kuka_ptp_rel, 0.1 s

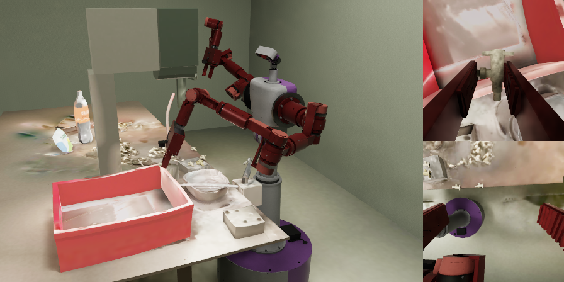R joints 58 17 13 -115 132 127 59, 193 -463 435, 30 3 -95, 1 -100 -3, 92. L joints -8 56 -12 -84 -82 89 -37, 648 320 240, 38 -9 -92, -23 -97 0, 26. Camera 943 1678 838, -32 -88 -34, -94 34 0

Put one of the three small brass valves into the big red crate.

L: PTP_REL {A1 0.47, A2 2.19, A3 1.55, A4 5.10, A5 1.00, A6 -1.94, A7 0.00}
L: GRIP(12.3)
